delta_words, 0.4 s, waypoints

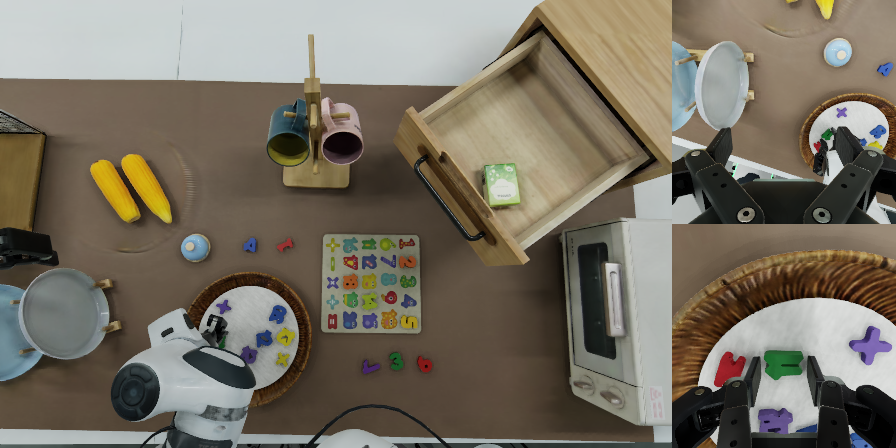R -256 826 -141, 0 100 0, 28 0 96, 44. L -433 504 10, -1 100 -10, 94 4 34, 87. Camera 859, 0 99 15, 100 0 0

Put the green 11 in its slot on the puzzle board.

R close 42 L open 1
